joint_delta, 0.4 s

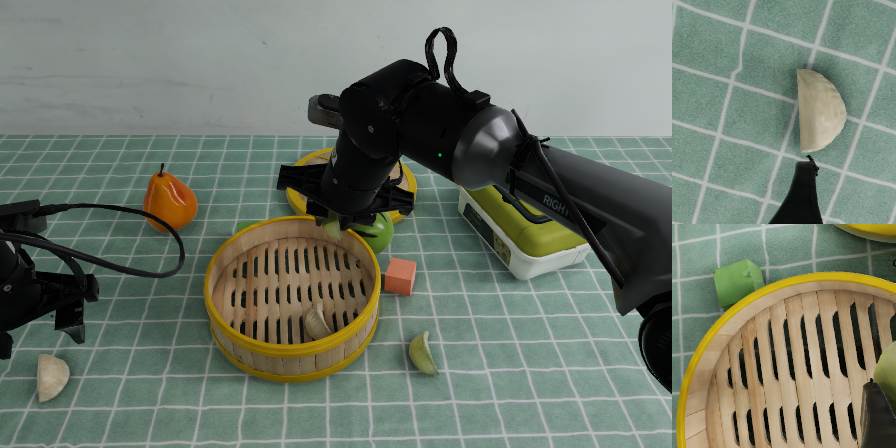R joints 38 126 -117 -7 59 45, 444 20 130, 40 19 -89, -4 -97 -23, 23. L joints 2 88 -59 3 55 -15, 306 320 92, 15 7 -99, 27 -96 -2, 62. Camera 14 27 513, 74 -2 -68, -2 -100 1

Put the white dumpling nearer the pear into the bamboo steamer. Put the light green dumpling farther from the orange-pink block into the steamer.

R507592425496486510494 L537496505483500552501
